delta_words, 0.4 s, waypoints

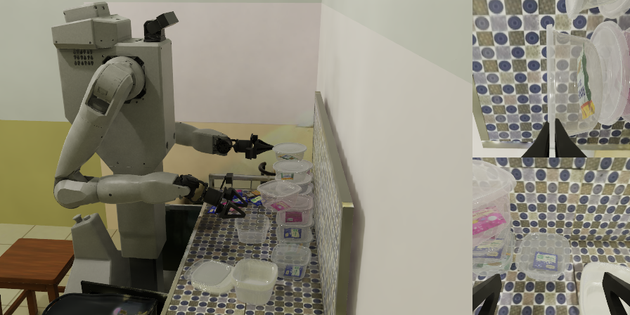R 25 742 1502, 93 37 -10, -11 -2 -99, 89. L 154 673 1975, 99 0 -14, 0 100 0, 5. Camera 996, 0 34 94, 100 0 0

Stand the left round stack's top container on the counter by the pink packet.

R up 2 near 1 L left 153 down 7 near 35 ccw 2 tipleft 2 close 5
